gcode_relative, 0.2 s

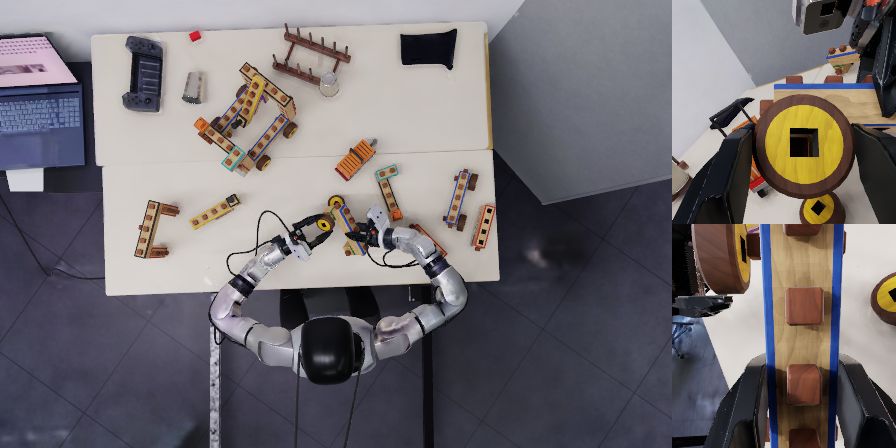R 281 -72 121, 24 85 -47, 61 -51 -61, 31. L 302 1 162, 42 -91 1, -80 -37 -48, 51. Camera 240 -24 1505, 5 -1 -100, -9 -100 0

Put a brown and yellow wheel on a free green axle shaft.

T1 G91 G1 X0.0 Y0.0 Z0.0 A0.0 B0.0 C0.0 S0.0
T2 G91 G1 X1.7 Y-0.6 Z-1.2 A0.0 B0.0 C0.0 S10.3
